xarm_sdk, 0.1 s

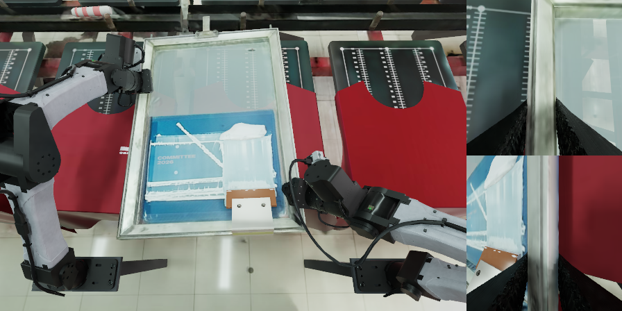R 207 -145 57, 37 41 -83, 0 -89 -45, 39. L 557 294 30, 53 -3 -85, 3 -100 6, 35. Camera 49 2 714, 36 1 -93, 1 -100 -1
right.set_servo_cartesian([207.5, -144.6, 57.4, -151.7, -19.2, -10.2])
right.set_gripper_position(351)
left.set_servo_cartesian([557.4, 293.6, 30.3, 176.1, -31.8, 4.0])
left.set_gripper_position(316)

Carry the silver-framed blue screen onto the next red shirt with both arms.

right.set_servo_cartesian([213.3, -203.9, 59.2, -148.2, -21.6, -11.5])
right.set_gripper_position(0)
left.set_servo_cartesian([577.2, 235.3, 63.8, 179.4, -37.6, 1.6])
left.set_gripper_position(0)
